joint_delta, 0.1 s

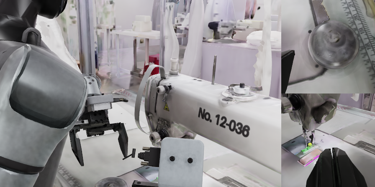R joints 17 -3 -33 -35 20 9 75, 185 -155 102, 72 69 -8, 69 -72 -2, 0. L joints -23 52 -18 -44 -17 43 -73, 145 33 58, -19 -77 -61, -97 22 3, 82. Camera -81 -429 345, 54 79 -29, 83 -56 0

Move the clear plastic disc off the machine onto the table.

R502503504493507493502500 L493501502497501505502500
